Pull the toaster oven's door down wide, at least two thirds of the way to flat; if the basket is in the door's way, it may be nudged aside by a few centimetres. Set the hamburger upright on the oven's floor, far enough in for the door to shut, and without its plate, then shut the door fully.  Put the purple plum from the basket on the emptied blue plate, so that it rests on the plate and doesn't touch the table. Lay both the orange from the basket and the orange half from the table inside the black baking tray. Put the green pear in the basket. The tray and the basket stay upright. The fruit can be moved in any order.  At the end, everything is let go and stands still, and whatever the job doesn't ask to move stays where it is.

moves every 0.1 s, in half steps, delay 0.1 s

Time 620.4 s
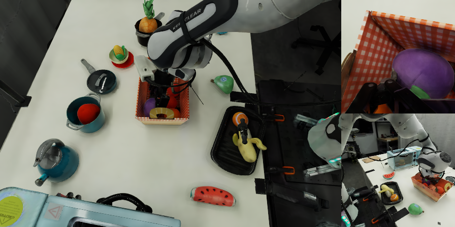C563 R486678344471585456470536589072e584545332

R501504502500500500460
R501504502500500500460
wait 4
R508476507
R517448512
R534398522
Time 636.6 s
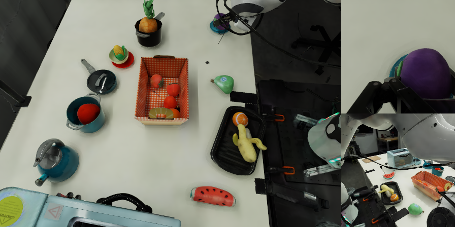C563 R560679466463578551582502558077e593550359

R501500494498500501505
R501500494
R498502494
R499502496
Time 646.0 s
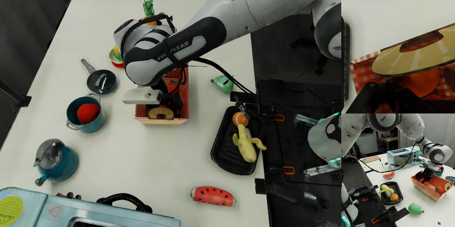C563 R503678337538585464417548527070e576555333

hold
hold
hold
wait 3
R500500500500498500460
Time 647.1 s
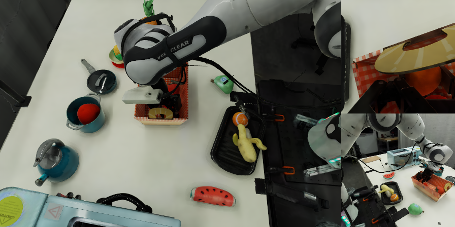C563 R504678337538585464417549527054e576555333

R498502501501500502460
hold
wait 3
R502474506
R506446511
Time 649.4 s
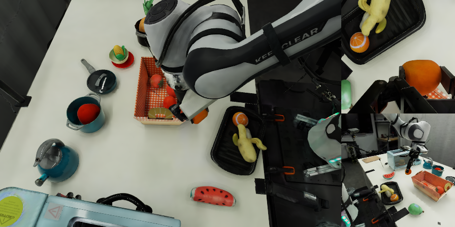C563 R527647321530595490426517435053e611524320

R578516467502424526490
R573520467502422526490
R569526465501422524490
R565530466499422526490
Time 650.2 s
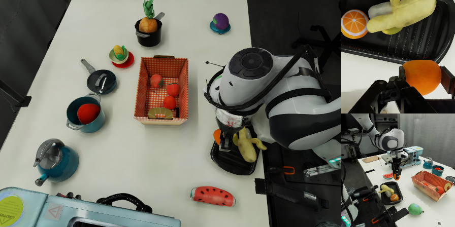C563 R546661309508600500489501401053e630518314

R527532482500454517490
R521534484501468512490
R516540488502482506490
R510550487501490502490
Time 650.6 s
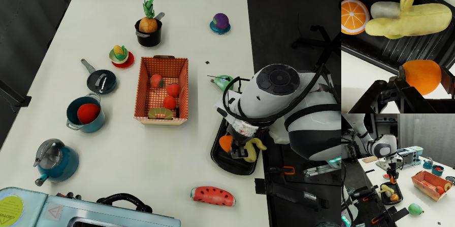C563 R551667307500600500508500400053e630518313

R504560489500492500490
R502572489
R497570490
R494564492
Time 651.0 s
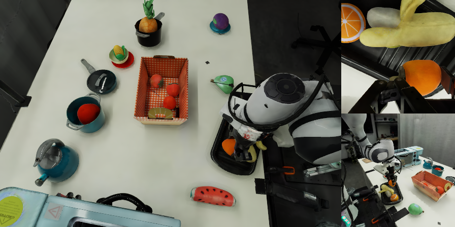C563 R554674307499600500511500401053e626518314

R490546493
R485528496
R482516499
R478508501
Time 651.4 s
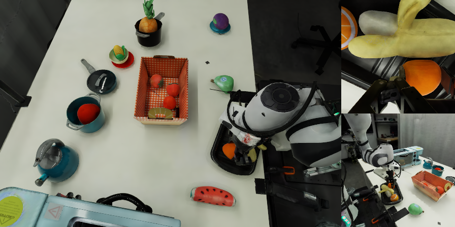C563 R556679306500600499512499401053e620520314

R478506501
R478506501
R480506500
R486508498
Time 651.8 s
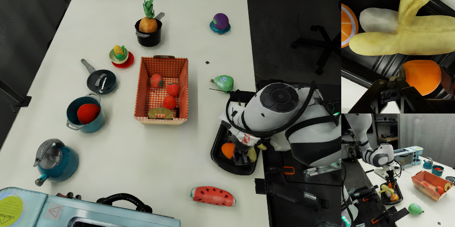C563 R554679306499600500512500401053e618520314

R492508499
R499506498
hold
hold
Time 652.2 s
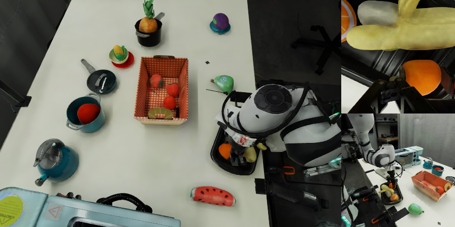C563 R553680306500600500511500401053e616521315

R503496500
R503496500
R503496500
R503496500
R503496500
R503496500
R503496500
R503496500
R503496500
R503496500
R503496500
R503496500
R503496500
R503496500501500502516
R503496500501500502516
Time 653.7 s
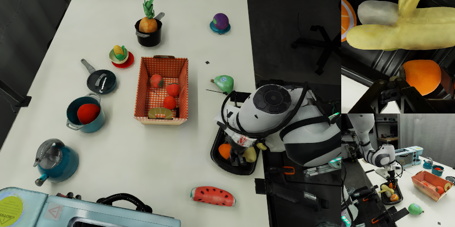C563 R553680306500600500511500401053e616521315

R503498500501500502516
R502498499500502500512
hold
hold
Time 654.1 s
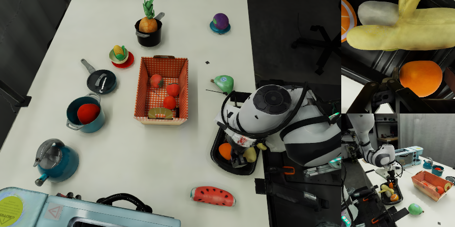C563 R553680306501600500511500401069e616521315

hold
hold
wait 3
R501470502
R501442504
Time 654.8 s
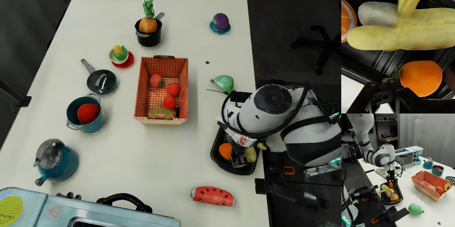C563 R553680306500600500511500401069e619520314

R502414529500508500500
R503396550500514503500
R505408596498528504500
R511426637498540504500
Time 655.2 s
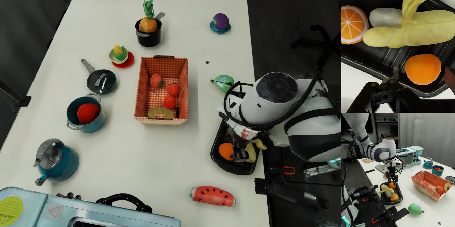C563 R553668311501600501502501400069e630518314

R515450669498548504500
R514466682498552501500
R513472683497552500500
R508474684499552498500
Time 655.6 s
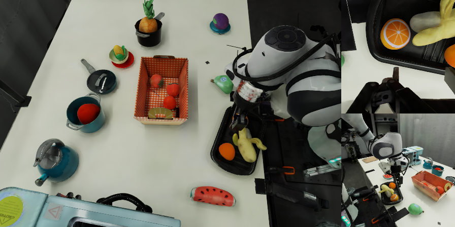C563 R556660335500600500474500404069e641517316

R503472683500550500500
R498470687502550499500
R496482671502546499500
R497498655502544496500
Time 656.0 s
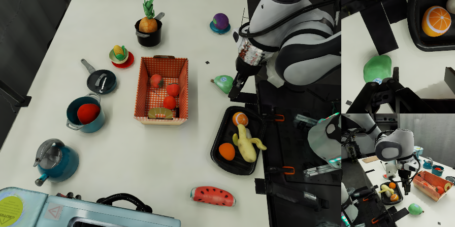C563 R558655360497600499449498414069e642517318

R492528616502530493500
R489554586501520492500
R488556557501510492500
R484550542502504493500
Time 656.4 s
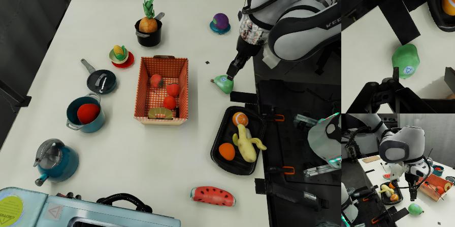C563 R559656371498600499438498422069e639517321

R483536538504502495500
R484526535
R484520532
R484518532
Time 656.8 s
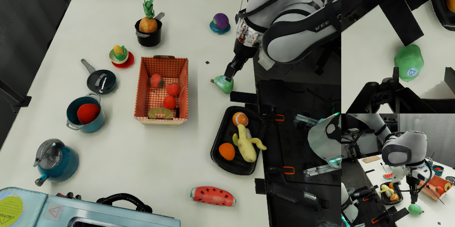C563 R559658372498600499437498422069e635517323

R489522528
R496524521
R500522510
R503516500
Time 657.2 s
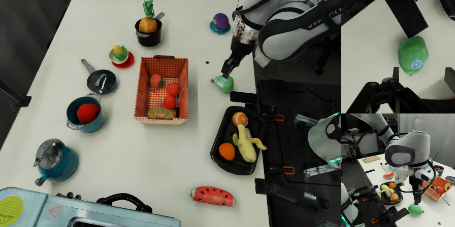C563 R557659376499600501437500423069e632518324

R502506496
R501498494
R502492496
R503492498
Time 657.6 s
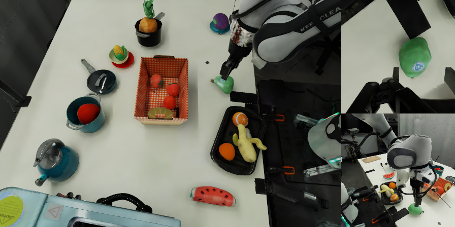C563 R557661376501600500437501422069e630518326

R503492498
R505492496
R505492496
R505492496
R505492496
R505492496
R505494496
R506498495
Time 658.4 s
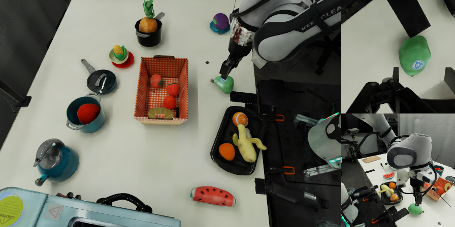C563 R556660376500600501437501422069e630518325

R508500494
R506502495
R505502496
hold
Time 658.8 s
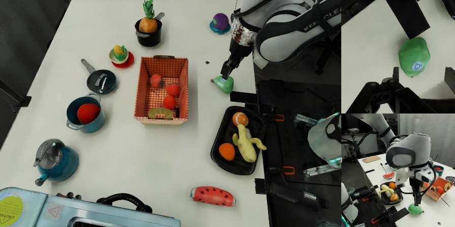C563 R557660375500600501437500422069e631518325

hold
hold
hold
R498520501500500500514
R498542501500500500514
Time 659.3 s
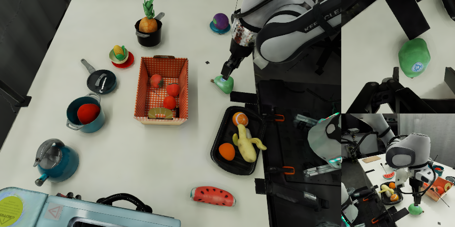C563 R557660375500600501437500422069e631518325

R498566501500500500513
R496590505
R493604508
R492612509
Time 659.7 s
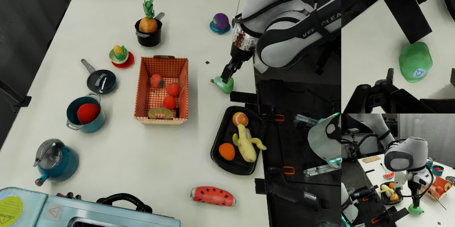C563 R559666374500600501437501422082e627519327

R489600508
R485586506
R483560508
R482540509
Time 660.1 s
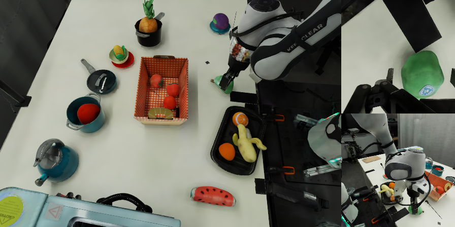C563 R560677374501600501436502423082e619522331

R480526510
R480520510
R482520509
R482520509
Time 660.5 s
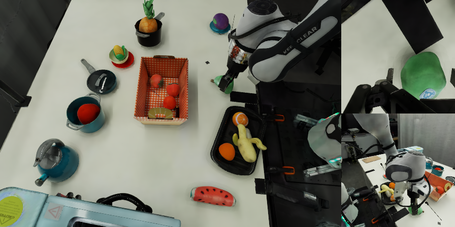C563 R559677374501600501436501423082e617523332

R486522508
R490520507
R495516504
R498508501
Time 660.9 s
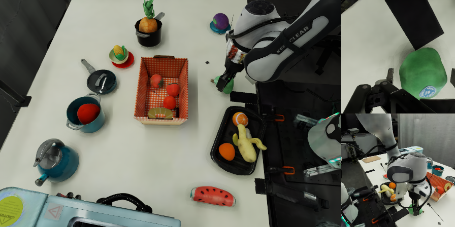C563 R558680376500600501437501422082e614524333

hold
R500494497
R500492497
R500492497
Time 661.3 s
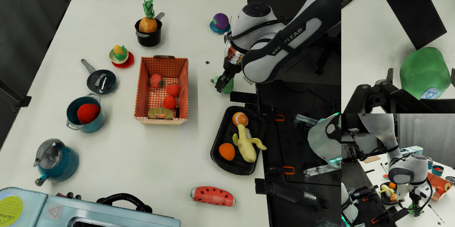C563 R557681376500600501437501422082e613525334

R502492496
R502492496
R502492496
R502492496
R502492496
R502492496
R503494498
R505496496
R506498495
R506500495
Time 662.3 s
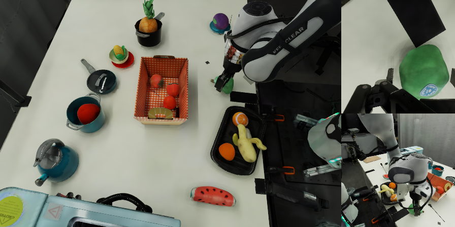C563 R557680376500600501437500422082e613524334

R505500496
R503500498
hold
hold
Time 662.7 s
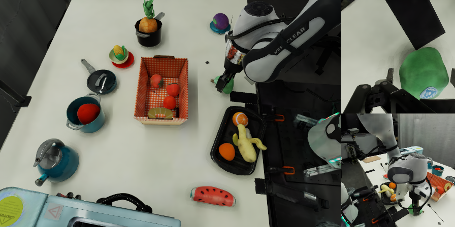C563 R558680375500600501437500422082e614524333

hold
R500500500500498500460
R500500500500500500460
R500500500500500500460
R500500500500500500460
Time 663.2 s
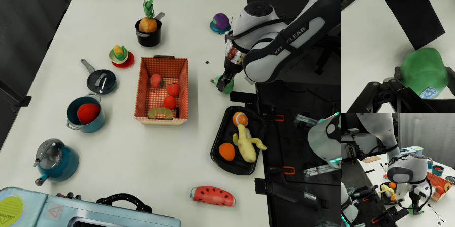C563 R558680375500600501437500422052e614524333

R500500500500500500460
R500502500500500500460
R500502500500500500460
hold
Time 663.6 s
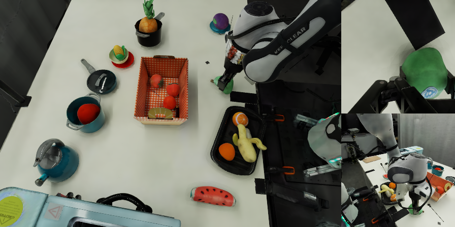C563 R558680375500600501437500422052e615523333

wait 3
R500474500
R497448500
R482400493496510501490
R470360490492520503490
R441340482488538507490
R417336473484550509490
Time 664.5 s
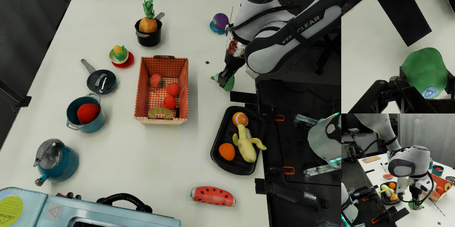C563 R554666373499600496433497426052e623520328

R394356462481562512490
R377380457480568510490
R359420453478572507490
R349452453476572505490
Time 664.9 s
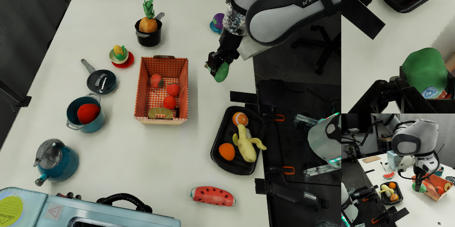C563 R539645364489598486415484450052e632517323

R339488453475570504490
R331516455477568502490
R331542462477566502490
R330556470478564501490
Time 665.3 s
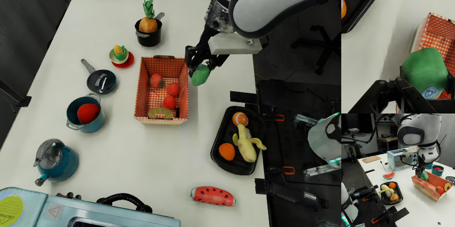C563 R518639353478595478405474483052e626519323

R353566481483556500490
R374566490486550501490
R402570499492536499490
R421572502496524498490
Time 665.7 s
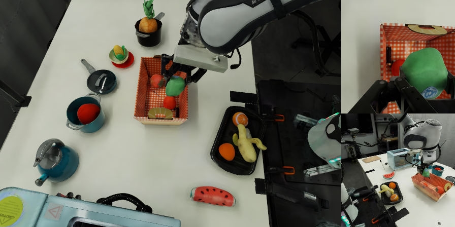C563 R502646347471593476404472507052e614523325

R436576505499516498490
R442580503499512498490
R448584504500510497490
R448588504502508499490
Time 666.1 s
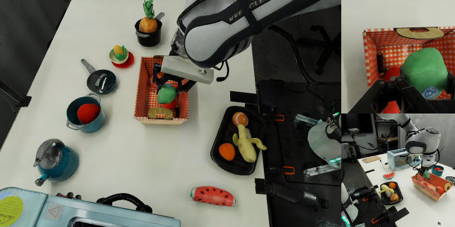C563 R497654344471592475404473511052e606526326

R448590504502506499490
R448590504
R450590503
R450590503
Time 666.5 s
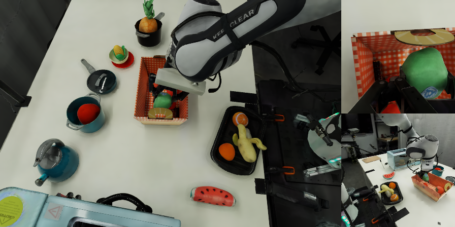C563 R494664342471593476404474512052e599531327

R454582505
R456572508
R462554513
R468538514
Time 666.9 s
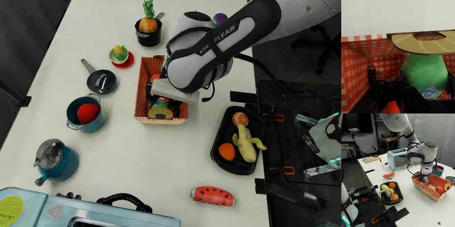C563 R491672340472593476404474512052e593535328

R472528516
R475524516
R476524515
R479524516
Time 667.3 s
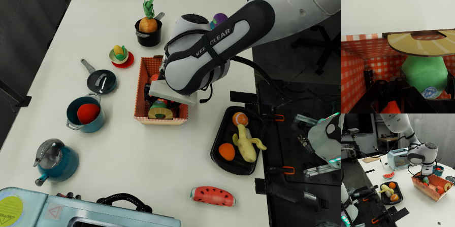C563 R490672341471593476404474512052e591536329

R481524514
R486520511
R490514507
R495504504
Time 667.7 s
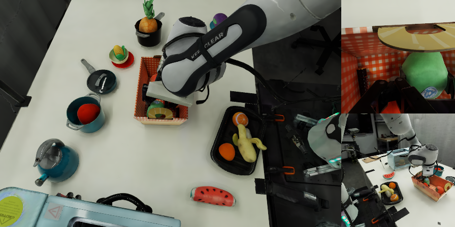C563 R488676342471593477405473513052e589538330

R500496503
R503492500
R506492501
R506494498
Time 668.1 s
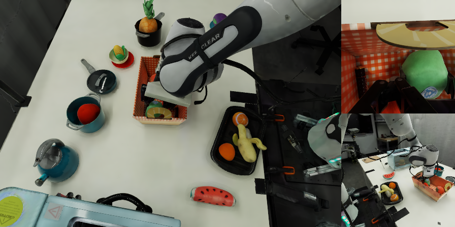C563 R487676343470593477405473513052e588539330

R506494498
R506494498
R506494498
R506494498
R506494498
R506494498
R506494498
R506496498
R509498498
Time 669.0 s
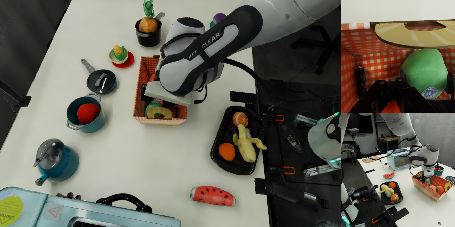C563 R487675343470593477405473513052e589539330

R509498498
R506500498
R504500499
hold
